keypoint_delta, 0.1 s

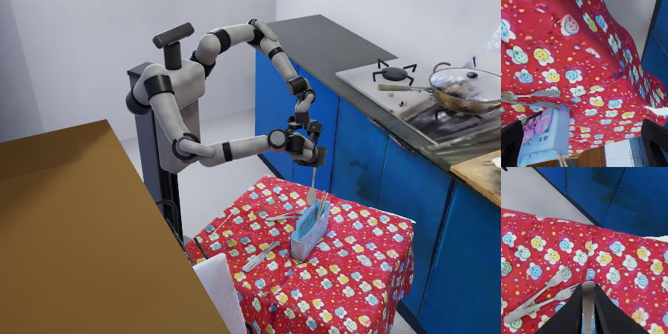R 225 1003 1502, 30 72 63, 94 -10 -34, 9. L 218 1094 1760, 13 93 -34, 93 0 36, 89. Camera 1278, 0 56 83, 100 0 0

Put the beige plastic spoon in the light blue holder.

R513508475527486503508491503 L500500500496500498504500501
